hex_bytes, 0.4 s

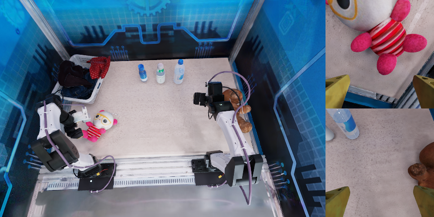R 225 795 476, 0 75 67, 100 5 -5, 86. L -457 861 334, 13 99 0, 45 -6 -89, 84. Camera 978, -1 89 46, 100 1 0

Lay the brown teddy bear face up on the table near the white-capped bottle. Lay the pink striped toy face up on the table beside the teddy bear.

6B2A316B572864F8B61458028027FF7FA80D80B15E
